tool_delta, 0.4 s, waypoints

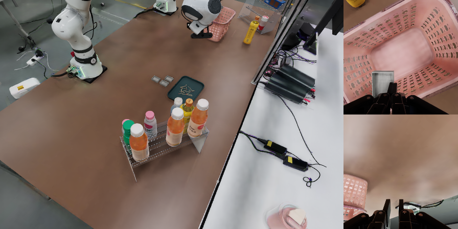R 184 629 1138, -9 70 70, -99 1 -13, 16. L 405 661 1566, 11 99 -3, -84 8 -53, 1. Camera 884, 5 81 59, 100 -6 0

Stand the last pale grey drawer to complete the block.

R500500500500500500501 L565656495494500517499
